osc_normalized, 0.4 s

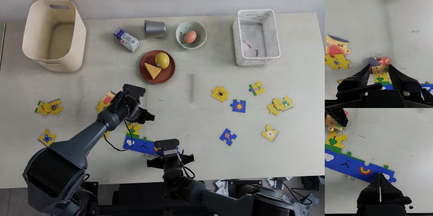R 156 -20 16, 38 6 -92, 10 -99 -2, 0. L 297 111 26, 2 1 -100, -25 -97 -1, 50. Camera 156 7 834, 21 -1 -98, -1 -100 0

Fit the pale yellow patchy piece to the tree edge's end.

[0.000, 0.000, 0.000, 0.000, 0.000, 0.000, 1.00, 0.000, 0.002, 0.000, 0.000, 0.000, 0.000, 0.03]
